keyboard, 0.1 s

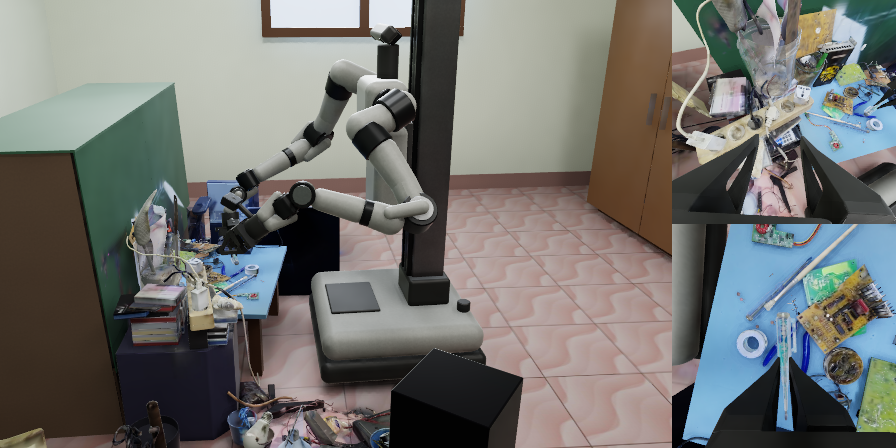R -330 766 1815, 10 93 -35, -97 0 -26, 10. L -274 589 1439, -75 61 25, 31 0 95, 50. Base. Camera 830, 0 34 94, 100 0 0

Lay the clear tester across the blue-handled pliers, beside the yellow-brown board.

R> f5 s3 q2 x10
